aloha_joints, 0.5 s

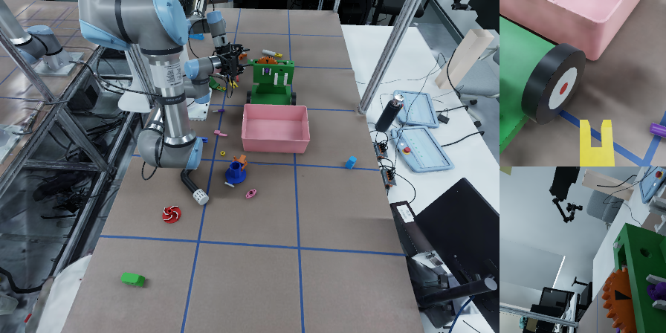R joints 2 -63 102 -12 42 87, 346 20 290, 76 63 -18, 4 -31 -95, 65. L joints -7 -107 -118 -116 -82 -26, 247 68 128, 25 -41 -88, -85 -53 1, 27. Camera 420 -1132 1012, -3 57 -82, 100 5 0
[-0.131, -1.874, -2.062, -2.033, -1.423, -0.459, 0.31, 0.036, -1.092, 1.782, -0.205, 0.726, 1.516, 0.74]

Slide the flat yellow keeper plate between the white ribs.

[-0.131, -1.874, -2.062, -2.033, -1.423, -0.459, 0.01, -0.096, -1.043, 1.659, -0.047, 0.559, 1.662, 0.74]
